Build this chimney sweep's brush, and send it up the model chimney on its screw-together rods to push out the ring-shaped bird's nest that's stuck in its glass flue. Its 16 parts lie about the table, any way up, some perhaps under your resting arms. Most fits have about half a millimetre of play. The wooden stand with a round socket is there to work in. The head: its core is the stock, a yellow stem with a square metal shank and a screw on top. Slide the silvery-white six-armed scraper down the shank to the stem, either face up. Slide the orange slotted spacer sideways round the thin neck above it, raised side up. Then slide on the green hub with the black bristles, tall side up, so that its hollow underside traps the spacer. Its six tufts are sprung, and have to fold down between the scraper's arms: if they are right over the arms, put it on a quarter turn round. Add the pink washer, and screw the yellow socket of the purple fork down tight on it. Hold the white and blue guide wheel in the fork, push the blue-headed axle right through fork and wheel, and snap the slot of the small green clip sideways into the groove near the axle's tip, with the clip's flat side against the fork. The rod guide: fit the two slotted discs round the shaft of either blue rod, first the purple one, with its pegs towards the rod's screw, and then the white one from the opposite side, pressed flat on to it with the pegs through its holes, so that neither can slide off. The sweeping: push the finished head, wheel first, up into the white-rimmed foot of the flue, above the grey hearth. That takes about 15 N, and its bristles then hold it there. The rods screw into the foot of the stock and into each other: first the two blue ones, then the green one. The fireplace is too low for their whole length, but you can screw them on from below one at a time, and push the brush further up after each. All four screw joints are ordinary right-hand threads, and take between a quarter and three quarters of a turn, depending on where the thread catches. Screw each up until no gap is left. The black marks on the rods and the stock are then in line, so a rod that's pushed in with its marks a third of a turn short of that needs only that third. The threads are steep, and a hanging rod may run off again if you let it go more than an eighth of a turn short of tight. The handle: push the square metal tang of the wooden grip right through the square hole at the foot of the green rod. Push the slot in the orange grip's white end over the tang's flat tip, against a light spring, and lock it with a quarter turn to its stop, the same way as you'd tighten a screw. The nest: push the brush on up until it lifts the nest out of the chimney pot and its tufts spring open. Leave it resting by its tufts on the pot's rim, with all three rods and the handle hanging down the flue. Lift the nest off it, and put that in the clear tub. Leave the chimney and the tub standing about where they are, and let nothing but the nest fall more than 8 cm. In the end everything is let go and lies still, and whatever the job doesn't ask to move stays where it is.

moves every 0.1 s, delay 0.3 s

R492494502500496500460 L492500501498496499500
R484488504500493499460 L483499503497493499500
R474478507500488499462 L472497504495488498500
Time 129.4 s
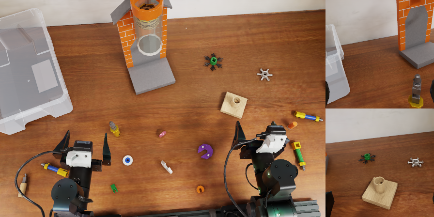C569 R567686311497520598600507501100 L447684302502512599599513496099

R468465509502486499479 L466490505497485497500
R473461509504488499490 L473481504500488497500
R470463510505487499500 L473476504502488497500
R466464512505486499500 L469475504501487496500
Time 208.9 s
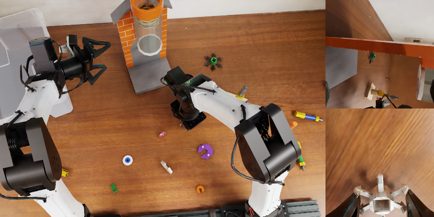C569 R521720324499600502561502421045 L457682364576534556527406519099

R502508498
R502508498
R502508498
R502508497
R502507498
R502506498
R502505499
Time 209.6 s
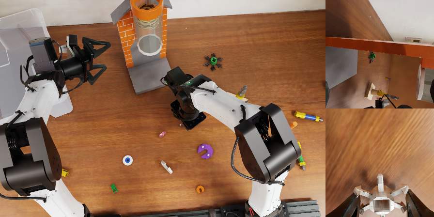C569 R521720324499600502561502421045 L457682364576534556527406519099

R502505499
R501505499
R501505499
R501505499
R501504499
R501504499
R501503499
R501503500
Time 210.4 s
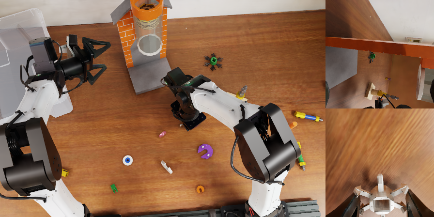C569 R521721324500600502561501421045 L457682364576534556527406519099

R501503500
R501503499
R501502500
R501502499
R501502500
R501502500
R501502500
R501502500
R501502499
R501502500499500499517
R501501500499500499517
R501501500499500500508
hold
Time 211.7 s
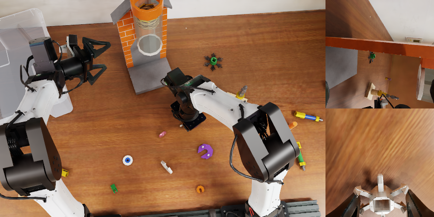C569 R521721323500600501561501421049 L457682364576534556527406519099

hold
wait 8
R498499501
R498499501
R498499501
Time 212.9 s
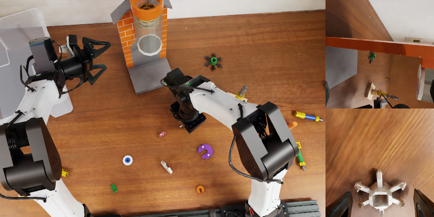C569 R521722323500600500561500421061 L457682364576534556527406519099

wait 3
R499496501501499500500
R498493501501498500500
R498490501501497500500
R498488502501496500500
R498490502501497500500
R498492502
R498494501
R498495500
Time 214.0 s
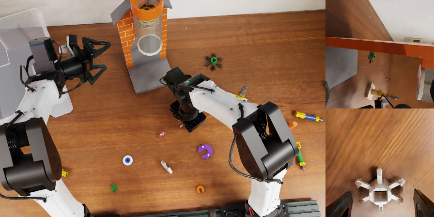C569 R521721323501600499563499422061 L457682364576534556527406519099

R498495500
R499495500
R499495500
R499495500
R499495500
R499495500
R498495501
R498495501
R499495501
R499496502
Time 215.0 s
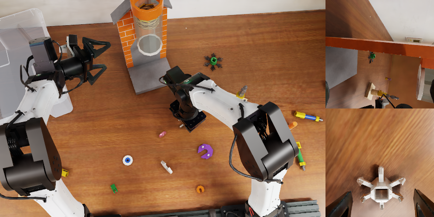C569 R521720323501600499563499423061 L457682364576534556527406519099

R499496502
R499496502502499500472
R499496502502499500472
R499496501502500501487
R499496502
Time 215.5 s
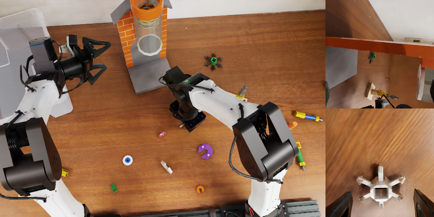C569 R521720323501600499564499423054 L457682364576534556527406519099

R500496501
R500496501
R500496501
R500496501
R500496501
R500496501
R500496501
R500496501
R500496500
R500496501
R500496501
R500496501
R500496501
R500496501
R500496500
R500498501
R500501501
R499503501
R499505500
R500507499501499499500
R501510498
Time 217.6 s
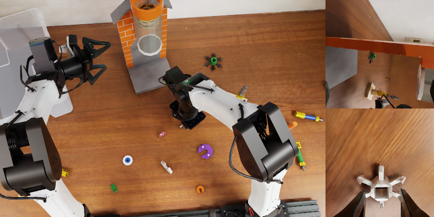C569 R520720323501600499564499423034 L457682364576533556527406519099

R502510497
R504509496
R505509495
R505510495
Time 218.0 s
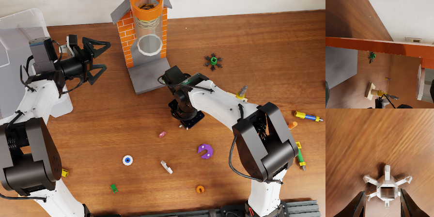C569 R519720325499600502564502423034 L457682364576533556527406519099

R505510495
R505509495
R505510495
R505509495
R505509495
R505510495
R505510495
R505509495
R505509495
R505509495498500498495
R505509495498500498495
R505509495498500498495
R505509495498500498495
R504509495498500498495
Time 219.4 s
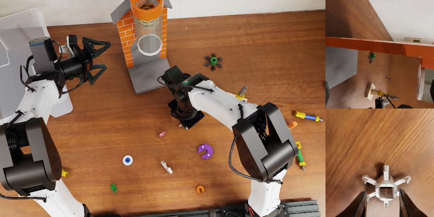C569 R519720325499600502564502423030 L457682364576533556527406519099

R504509496499500498495
R503507497499500498495
R503506497499500498495
R503506497499500498495
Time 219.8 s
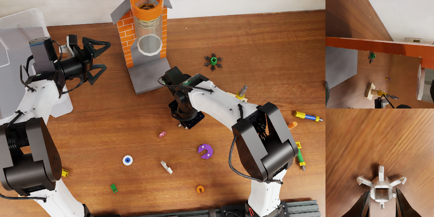C569 R519721324499600501564502423024 L457682364576533556527406519099

R503506497499500498495
R503506497499500498509
R503506497
R503506497
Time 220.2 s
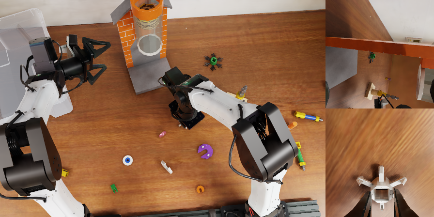C569 R519721324499600501564502423021 L457682364576533556527406519099

R503506497
R503506497
R503506497
R503506497
R503505497
R503506497
R503506497
R503506497
R503506497
R503506497
R503505497
R503494498
R503482498
R507463505499503499500
R507443515502506501500
R508430532507510504500
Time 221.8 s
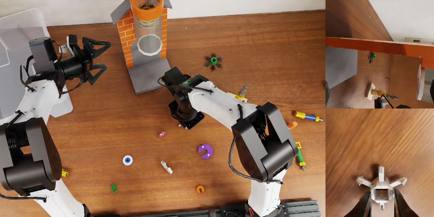C569 R520721323500600501565500424021 L457682364576533556527406519099

R516426537509514505500
R526429540509518506500
R532433539509520505500
R537438537510522505500
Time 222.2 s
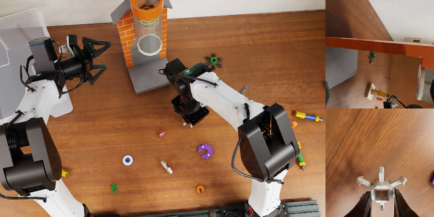C569 R524709324505600494562492422022 L457682364576533556527406519099

R539442535509522505500
R543445529508523504500
R545447526508523504500
R543460517505522503500
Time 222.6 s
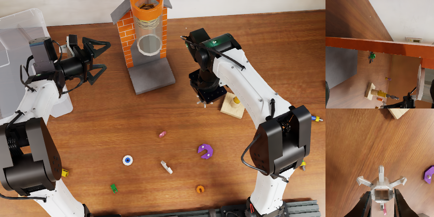C569 R535692334502600497546497411022 L457682364576533556527406519099

R538472511503519503500
R531481506502516502500
R520486505502512502500
R517489502501510502500
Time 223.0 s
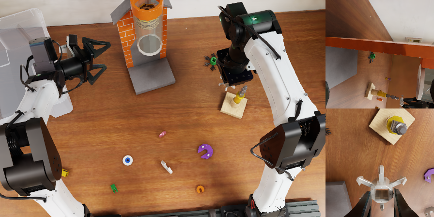C569 R549677340501600503526502403022 L457682364576533556527406519099

R516491500501510502500
R517492499501510502500
R515492499501509502500
R513492497500508502500
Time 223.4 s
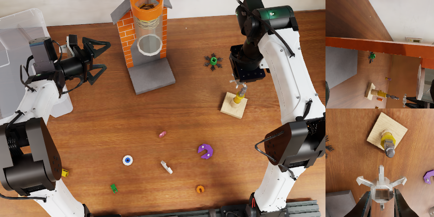C569 R556675341501600502516502401022 L457682364576533556527406519099

R510492496500507502500
R509494496500507502500
R509496496501507502500
R510498495500507502500
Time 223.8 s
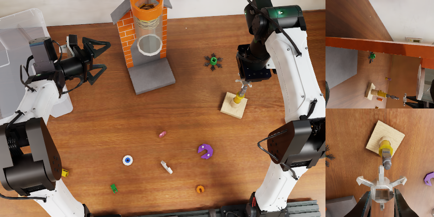C569 R560675341501600501511501401022 L457682364576533556527406519099

R508495495501506502500
R505490498503505502500
R503489500504504502500
R503488500504504502500
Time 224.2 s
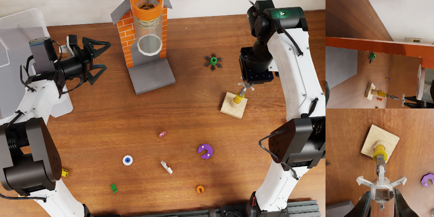C569 R563677339502600497508497400022 L457682364576533556527406519099

R503488500504504502500
R503488500504504502500
R503488500504504502500
R503488500504504502500
R502488500504504502500
R501489500504502502500
R499492500503501502500
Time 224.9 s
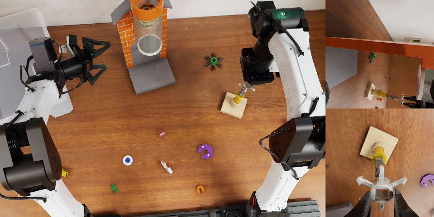C569 R563678339501600497506497400022 L457682364576533556527406519099

R499495501
R499497501
R499497501
R499497501
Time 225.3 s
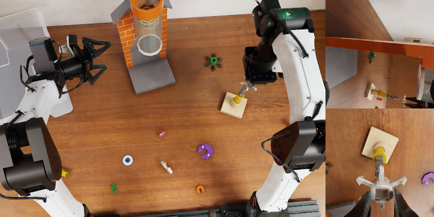C569 R564676339500600499504499400022 L457682364576533556527406519099

R500497501
R500497501
R500497501
R499497501
R499497501
R500497501
R500497501
R500500501
R499503502501501500500
R499506501
R500508500499502500500
R500509499
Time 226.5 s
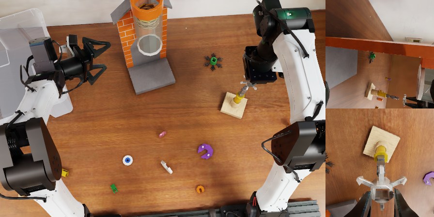C569 R564676339500600500504500400022 L457682364576533556527406519099

R500507499499502500500
R500504499
hold
hold
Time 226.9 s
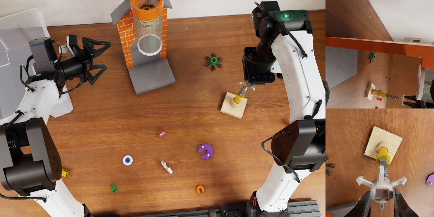C569 R564678340500600500502500400022 L457682364576533556527406519099

hold
R500501498
R500501498
R500501498
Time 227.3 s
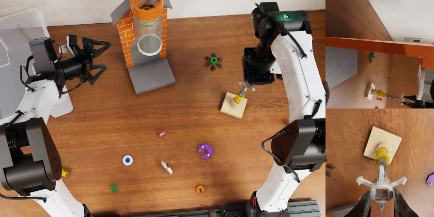C569 R564679340500600500501500400022 L457682364576533556527406519099

hold
hold
R500499499
R500499499
hold
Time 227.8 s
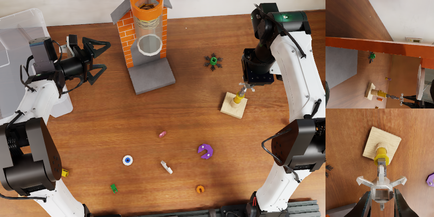C569 R564679339500600500501500400022 L457682364576533556527406519099

hold
hold
hold
hold
R501501500
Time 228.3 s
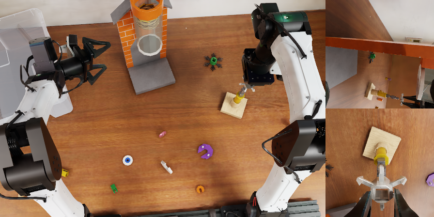C569 R564679339500600500501500400022 L457682364576533556527406519099

R501503500
R501504499
R501504499
R501502499
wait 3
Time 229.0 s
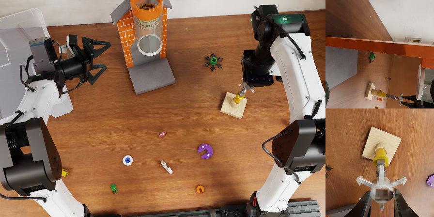C569 R564680339500600500501500400022 L457682364576533556527406519099

R502500501
R502500501
hold
hold
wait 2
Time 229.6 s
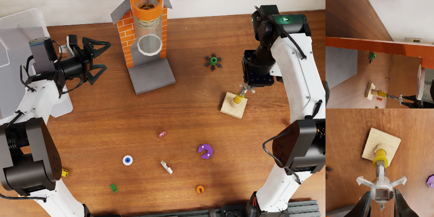C569 R564680339500600500501500400022 L457682364576533556527406519099

R499500501
R499500502
R499500502
R499500502
hold
R499500502
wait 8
R499503500
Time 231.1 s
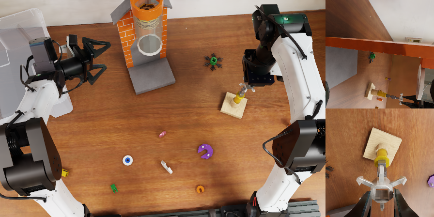C569 R564680339500600501500501400022 L457682364576533556527406519099

R499505500
R499506500
R499508500
R499508499
R499508497
R499508496
R499508496
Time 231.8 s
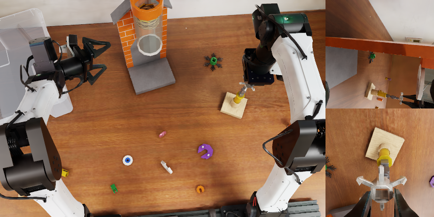C569 R564680340500600502500502400022 L457682364576533556527406519099

R499508496
R499508496
R500506497
R500504498
R500504498
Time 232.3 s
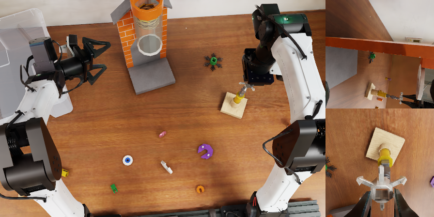C569 R564680340500600502500502400022 L457682364576533556527406519099

R500504498
R500504498
R500504498
R500504498
R500503499
R500502499
R499502499
hold
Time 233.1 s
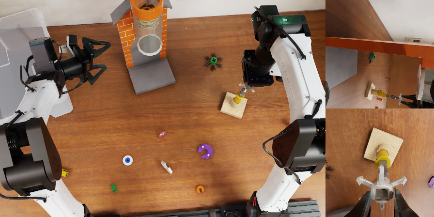C569 R564681340500600501500501400022 L457682364576533556527406519099

hold
hold
hold
R501501500
R501500499
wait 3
